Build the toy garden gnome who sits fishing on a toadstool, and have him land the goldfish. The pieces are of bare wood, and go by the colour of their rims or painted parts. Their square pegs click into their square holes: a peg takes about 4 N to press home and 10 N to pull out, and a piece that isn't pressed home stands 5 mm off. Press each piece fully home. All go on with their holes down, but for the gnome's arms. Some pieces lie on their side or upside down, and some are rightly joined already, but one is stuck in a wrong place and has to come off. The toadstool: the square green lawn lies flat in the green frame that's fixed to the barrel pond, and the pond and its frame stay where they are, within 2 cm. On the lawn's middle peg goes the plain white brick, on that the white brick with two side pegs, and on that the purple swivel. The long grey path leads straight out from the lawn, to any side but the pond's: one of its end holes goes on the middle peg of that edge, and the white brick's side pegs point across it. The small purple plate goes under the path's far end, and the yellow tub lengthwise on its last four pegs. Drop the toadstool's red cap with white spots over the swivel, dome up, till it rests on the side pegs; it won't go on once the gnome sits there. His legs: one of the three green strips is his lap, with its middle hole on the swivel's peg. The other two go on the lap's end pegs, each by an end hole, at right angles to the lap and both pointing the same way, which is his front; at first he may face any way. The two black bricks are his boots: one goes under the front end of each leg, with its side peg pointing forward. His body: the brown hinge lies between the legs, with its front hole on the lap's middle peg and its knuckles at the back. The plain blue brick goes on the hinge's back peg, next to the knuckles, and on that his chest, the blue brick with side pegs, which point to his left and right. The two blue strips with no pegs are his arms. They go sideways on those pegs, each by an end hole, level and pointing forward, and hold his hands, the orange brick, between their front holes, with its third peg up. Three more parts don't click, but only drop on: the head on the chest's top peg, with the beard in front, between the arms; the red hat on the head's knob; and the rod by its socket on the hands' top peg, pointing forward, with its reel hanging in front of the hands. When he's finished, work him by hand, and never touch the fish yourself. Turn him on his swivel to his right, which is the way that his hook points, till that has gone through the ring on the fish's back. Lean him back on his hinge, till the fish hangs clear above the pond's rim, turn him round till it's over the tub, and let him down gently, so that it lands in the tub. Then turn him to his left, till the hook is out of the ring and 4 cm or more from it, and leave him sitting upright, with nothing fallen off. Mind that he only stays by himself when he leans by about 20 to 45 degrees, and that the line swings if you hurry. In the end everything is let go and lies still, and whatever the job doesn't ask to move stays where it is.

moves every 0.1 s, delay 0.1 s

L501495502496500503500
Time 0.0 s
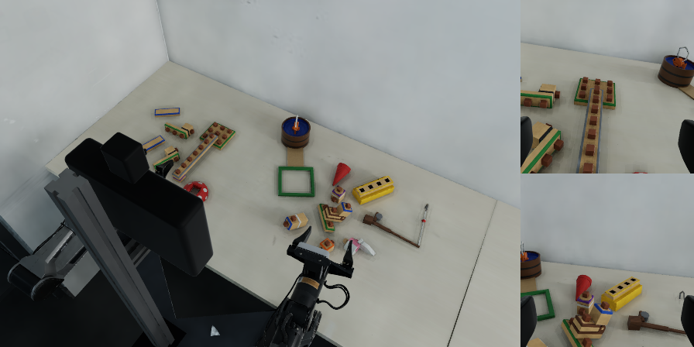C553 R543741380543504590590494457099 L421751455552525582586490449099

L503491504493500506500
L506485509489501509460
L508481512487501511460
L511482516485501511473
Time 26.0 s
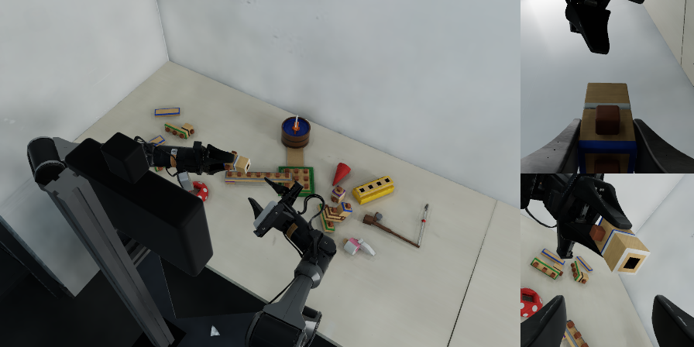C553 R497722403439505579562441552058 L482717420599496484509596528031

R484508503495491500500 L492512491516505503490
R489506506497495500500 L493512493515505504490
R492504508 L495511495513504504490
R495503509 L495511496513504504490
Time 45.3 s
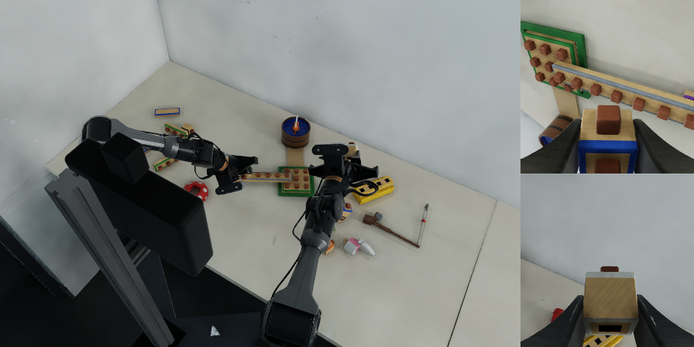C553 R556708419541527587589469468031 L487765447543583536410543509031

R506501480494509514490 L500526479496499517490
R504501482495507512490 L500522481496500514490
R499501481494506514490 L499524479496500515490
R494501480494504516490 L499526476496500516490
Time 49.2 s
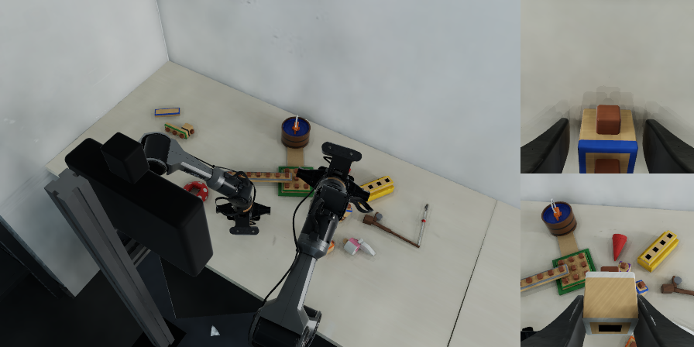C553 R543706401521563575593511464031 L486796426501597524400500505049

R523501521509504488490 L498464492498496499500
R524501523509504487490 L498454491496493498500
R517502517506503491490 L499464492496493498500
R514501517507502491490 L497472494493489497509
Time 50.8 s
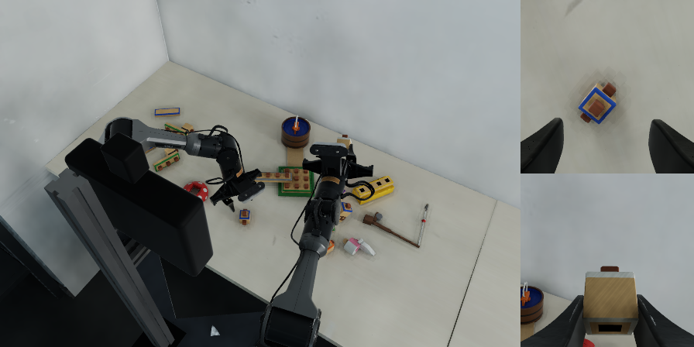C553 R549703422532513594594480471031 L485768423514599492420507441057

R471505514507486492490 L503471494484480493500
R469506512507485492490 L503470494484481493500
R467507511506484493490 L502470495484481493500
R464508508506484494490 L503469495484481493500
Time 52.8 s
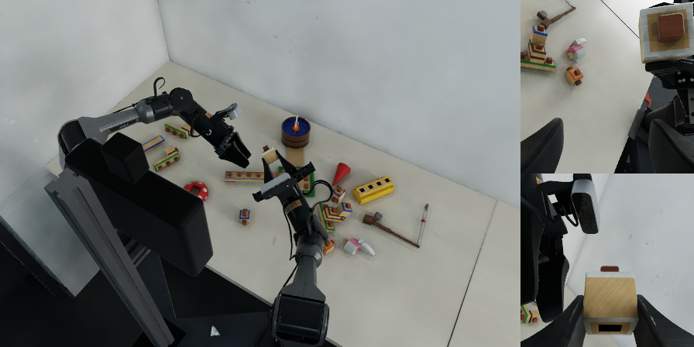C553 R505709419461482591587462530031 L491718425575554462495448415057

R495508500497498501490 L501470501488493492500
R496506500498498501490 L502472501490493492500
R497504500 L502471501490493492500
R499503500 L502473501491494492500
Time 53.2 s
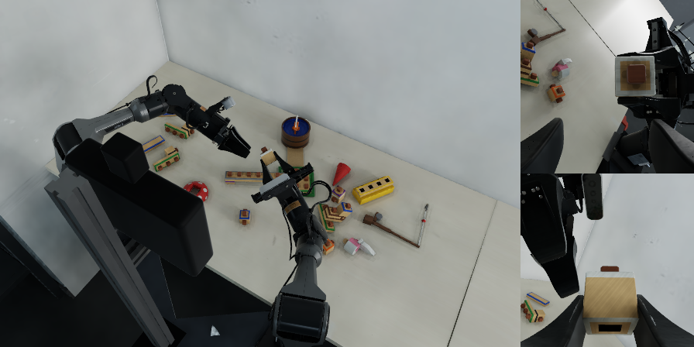C553 R504711419460483590587463532031 L491711425581545463499437422057

L501480501494496494500
L503485500496497495500
L505489498498498496500
L507491497498498496500
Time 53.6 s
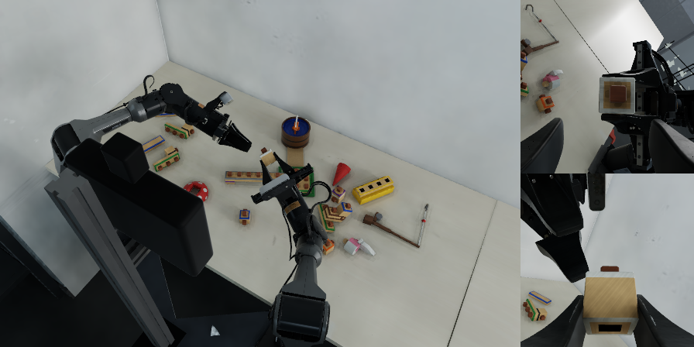C553 R504711419460484590587464533031 L492707426585539464500433426057

L508492496498499496500
L509492495497499497500
L508493496498500497500
L506494497498500498500
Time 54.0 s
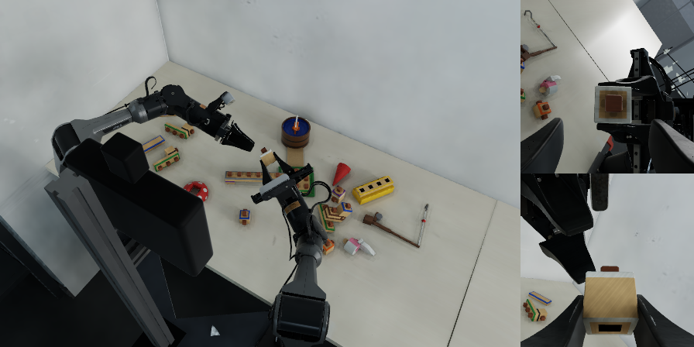C553 R504711419460484590587464533031 L494706425586538465500432427057

L504493499
L503492499
L502492499499500497500
L502491499499500497500
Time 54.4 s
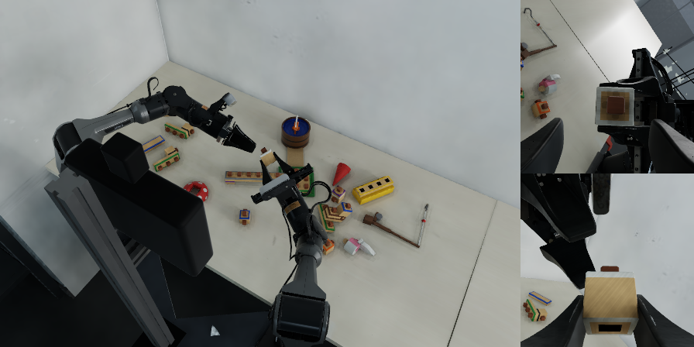C553 R504711419460484590587464533031 L495707425586538465500431427057

L502492499
L501494499
L501497500
hold
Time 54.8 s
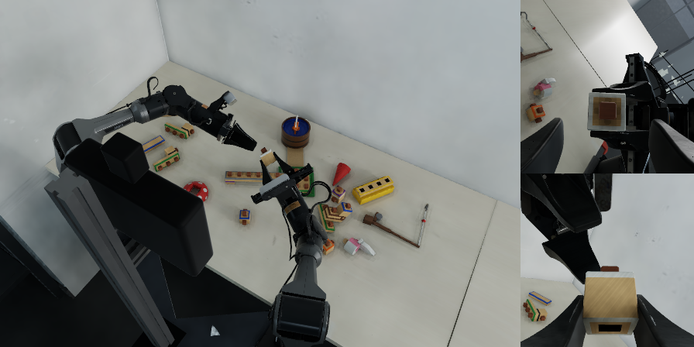C553 R504711419460484590587464533031 L496705425586536464499430428057

hold
hold
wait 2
L507504497499500499500
L513506495499500498500
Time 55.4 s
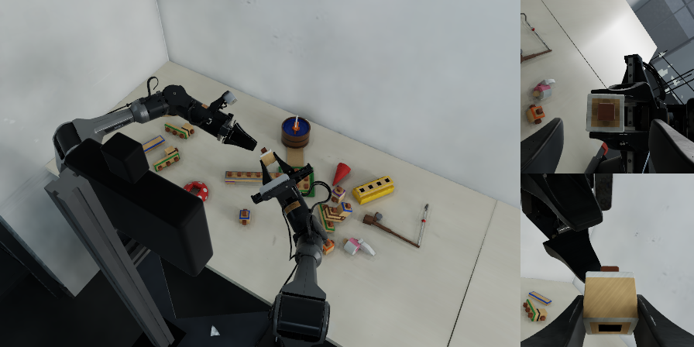C553 R504711419460484590587464533031 L496705424587535464498431428057

L513507495
L512508495
L511508495
L509508495
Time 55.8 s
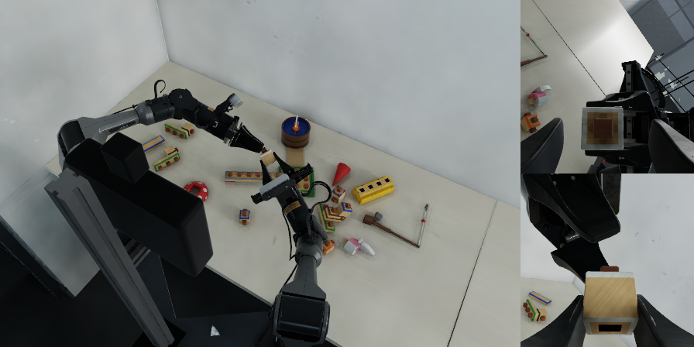C553 R504711419460484590587464533031 L500706423587533464497431428057

L508506496
L508505497
L508504497
L508503497
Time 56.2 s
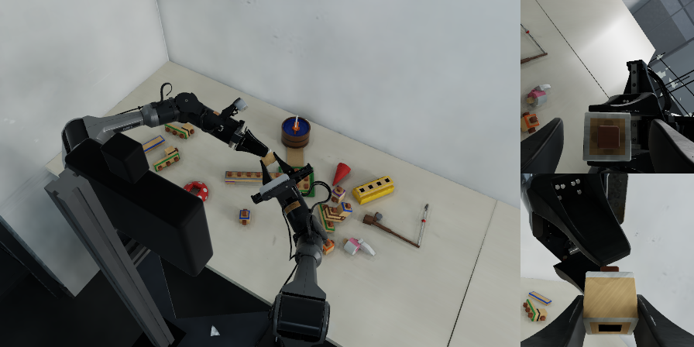C553 R504711419460484590587464533031 L503708422587534464497430428057

L506501497
L504501497
L502500498500500499460
L501500499500500499460
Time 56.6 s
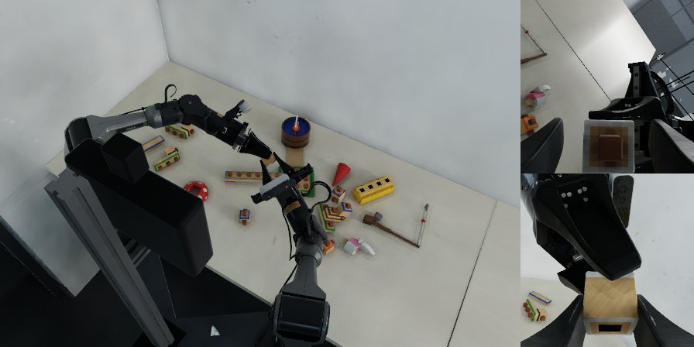C553 R504711419460484590587464533031 L505709421587534464497430428050

L500500499499500500460
L500501499499500500470
L500501499499500500470
L500501499500500500470
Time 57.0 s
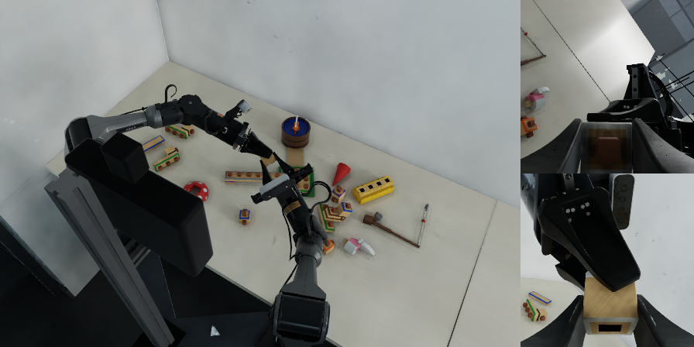C553 R504711419460484590587463533031 L505709421587533464497430428031

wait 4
R500499500500500500519
R500499500500500500519
R500499500500500500516
L499501501
L499502501
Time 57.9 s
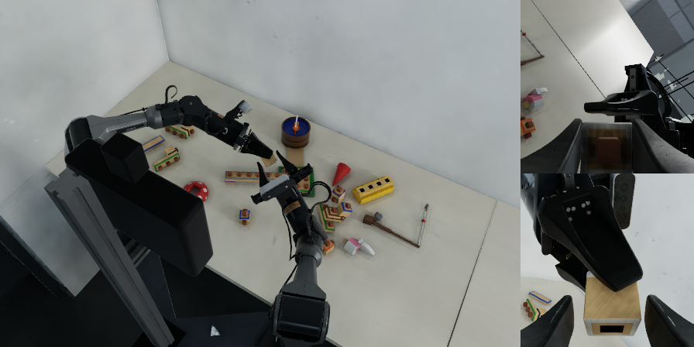C553 R504711419460484590587463533048 L506708420588532464497430429031

L499501501
hold
R505501490
R511503479
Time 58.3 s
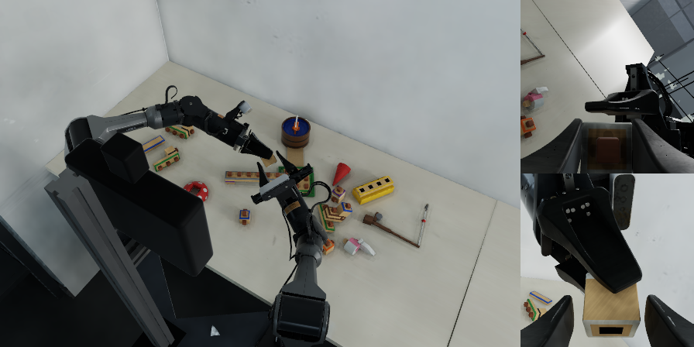C553 R504711419459484590587464533048 L506709420588533464497430429031

R520503474500504500500
R526502473500506500500
R531496486500511499510 L509509507505501503490
R532492497500514499510 L519518514509502505490
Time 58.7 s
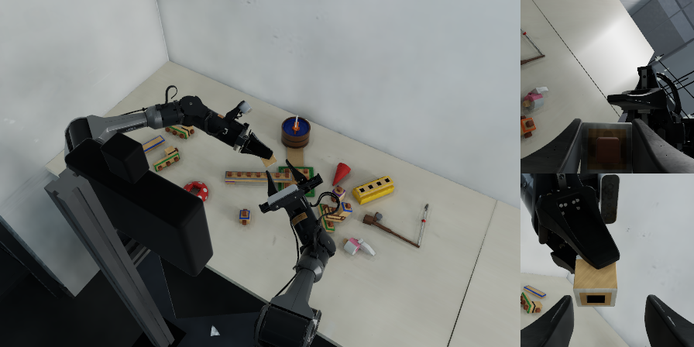C553 R511712412464484592588463528050 L506709421587533464497430428031

R534489505501516499505 L527524519513503507490
R538487507500518500500 L528528520514504508490
R541484507501519500500 L526528521514504508490
R542483507501520500500 L525529521514504508490
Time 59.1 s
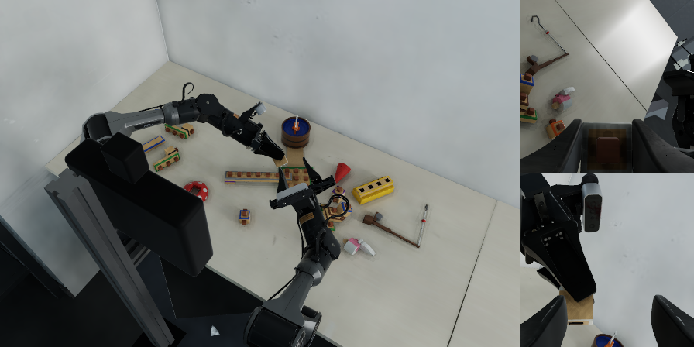C553 R520709413478485596591463515057 L514717427584544467500440420031

R530488504501514500500 L516519513509503505490
R530488502501514500500 L515520514509503505490
R533487501500516501500 L517522517510503505490
R539484501500519501500 L520526521512503506490
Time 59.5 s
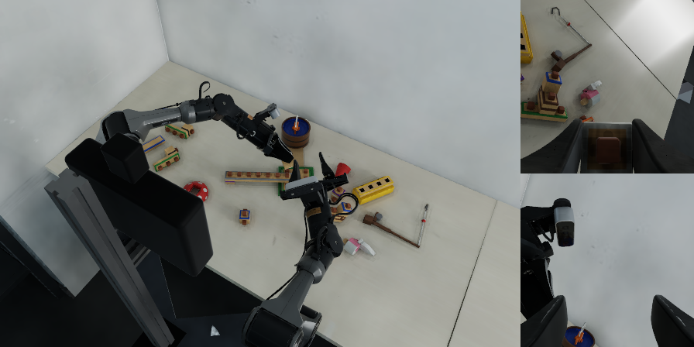C553 R529706415492485599593464502057 L520726432579553470501449414031

R530488500500514501500 L514520515509503505490
R529489498500514502500 L513521515509503505490
R531488497499515502500 L514524517510503505490
R536487497499517503500 L517528521512503506490
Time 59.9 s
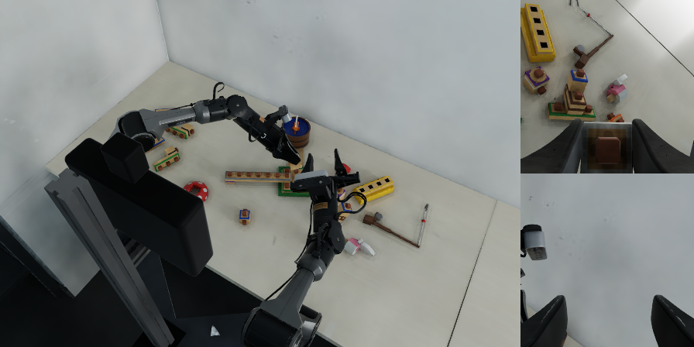C553 R538702416508486599593465488057 L525735438574561473501458409031

R527490497499513502500 L512521515509502504490
R526492495499513503500 L511523516509502505490
R528492494498514504500 L512524518510502505490
R532491493497516505500 L514529523512503505490
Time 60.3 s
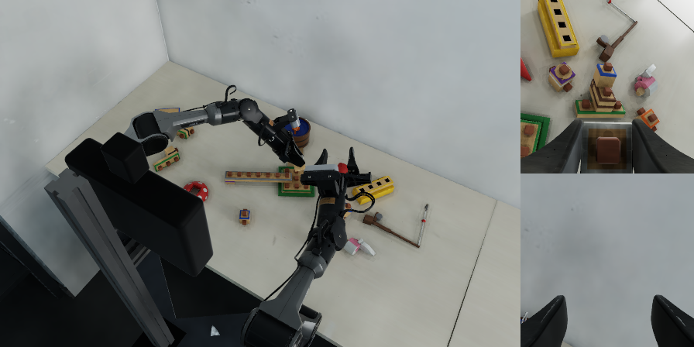C553 R547699415522488597591468475057 L529744444570568478502468405031

R523493494498511504500 L510522516508502504490
R521495493497511505500 L509523516508502504490
R521497492496511506500 L510525518510502505490
R525497491495513508500 L512529522512503505490
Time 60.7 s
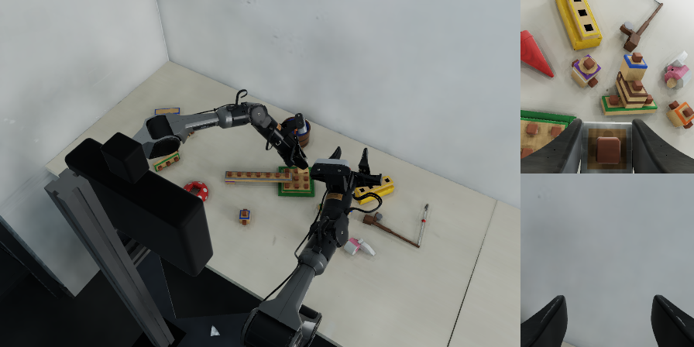C553 R555698414535493593589472464057 L533754449565574483501477403031

R517497493496509506500 L508521517509502504490
R515499492496509507500 L506523517508502504490
R514502492495509509500 L507525519509502504490
R515503490493510511500 L508530522511503505490
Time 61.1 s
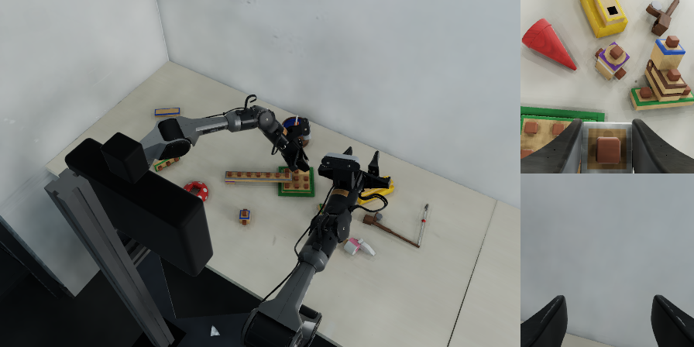C553 R561697411546500589587477456057 L535763455560579488499486401031

R511502492495507508500 L506523517509502503490
R508505492494506510500 L503524516508502503490
R505508491492506513500 L503527518508502502490
R503508492491505512500 L503524518508501501490
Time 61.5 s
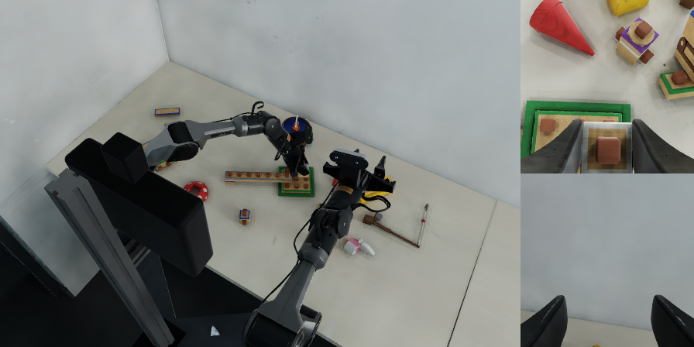C553 R564698409553511584585484449057 L535774459554584492496493400031

R497512491489503515500 L500522515506500500490
R491515491487501517500 L497518510504500499490
R481517492485498520500 L497510507
R474518492484495520500 L499504504
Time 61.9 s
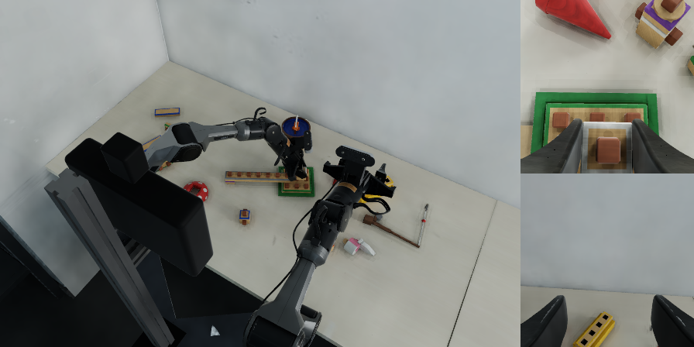C553 R563700406552529580585493447057 L534782463552585496494499400031

R468516492485492518500 L502498503
R467514493487491516500 L503497502
R471512495489491513500 L502497502
R475509496491492510500 L502496502
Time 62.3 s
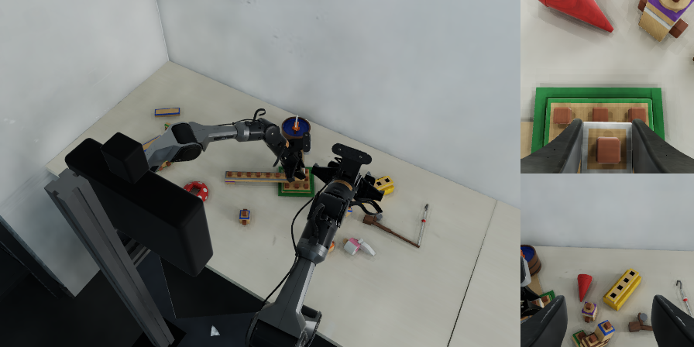C553 R553703402539549578588503453057 L534783463553585496494499400031

R479506497493492507500 L502497501
R483505498494493506500 L501497501
R486504498495494504500 L501498501
R488504499496495504500
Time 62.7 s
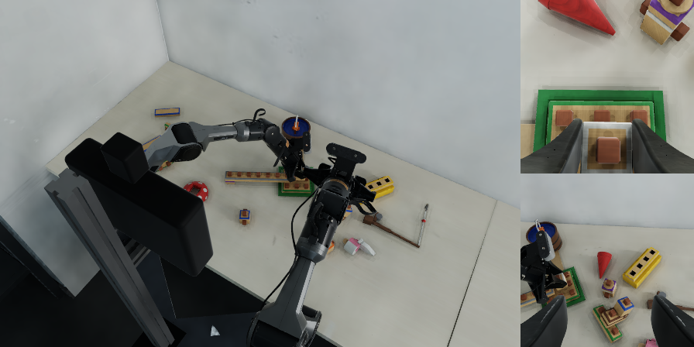C553 R547705401529557577591508459057 L534783463553585496494499400031

R489503499496496503500
R489503499496496503500
R489502499496496503500
R492503499497497503500
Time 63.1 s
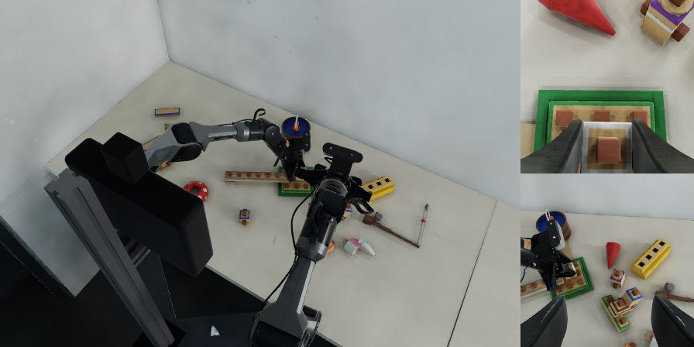C553 R544705400525561576592509463057 L534783463553584496494499400031

R495502500498498502500
R497502501
R499502501
R499502501
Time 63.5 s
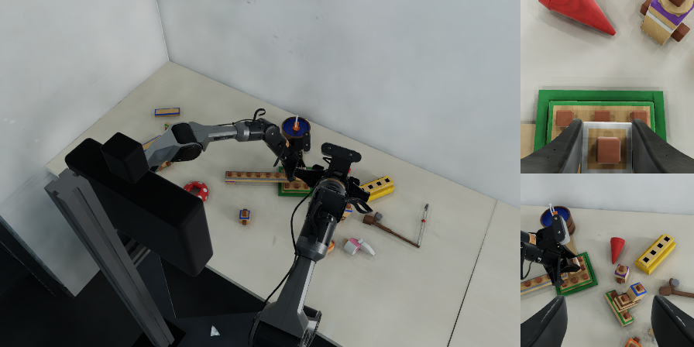C553 R542705400523562575593511464057 L534783463553584496494499400031

R499502501
hold
hold
hold
hold
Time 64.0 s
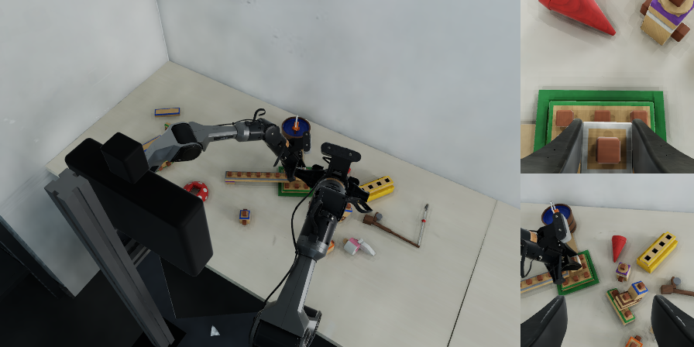C553 R542706400522563575593511464057 L534783463553584496494499400031

hold
L497499501
L494499501
L493500501
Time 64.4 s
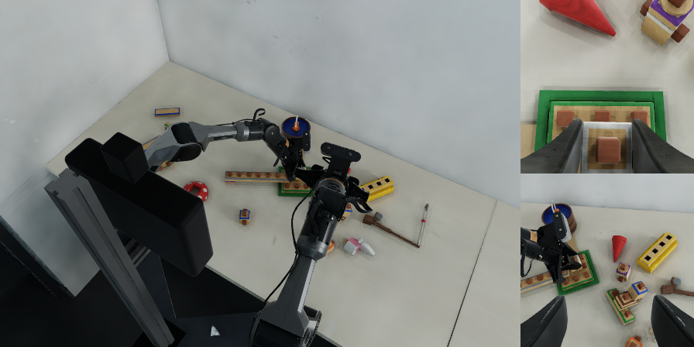C553 R542706400522563575593511464057 L534783464554584497494500400031

L493502501
L495505500
L496506499
L497506499
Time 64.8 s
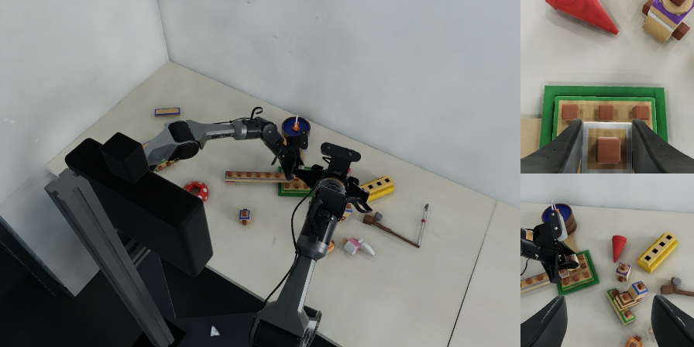C553 R542706400522563575593511464057 L533782464554584497495500400031

L497505499
L497504499
L498503499
L498503499
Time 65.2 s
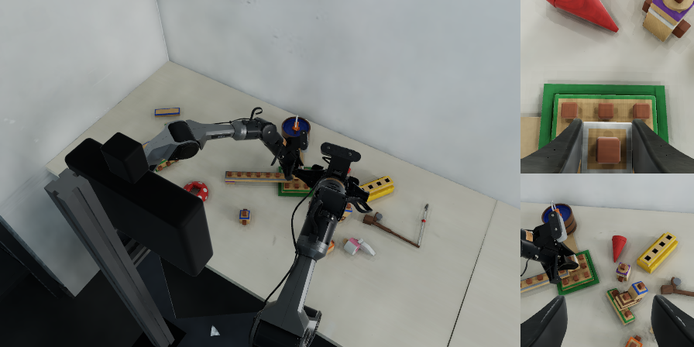C553 R542706400522563575593511464057 L532782464554584497495500400031

L498503499
L499503499
hold
hold
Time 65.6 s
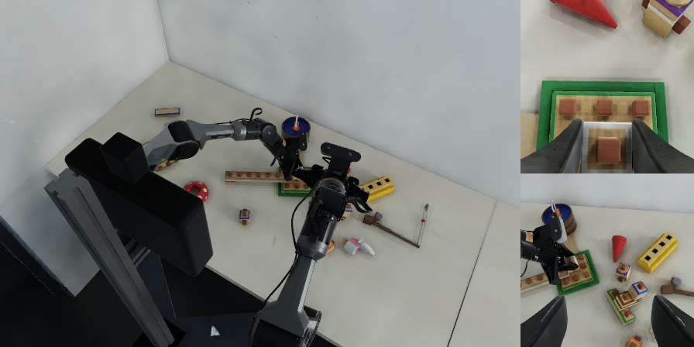C553 R542706400522563575593511464057 L532783464554584497494499400031

hold
L499501500
L499502499
L499504499
L499504500
L500504500
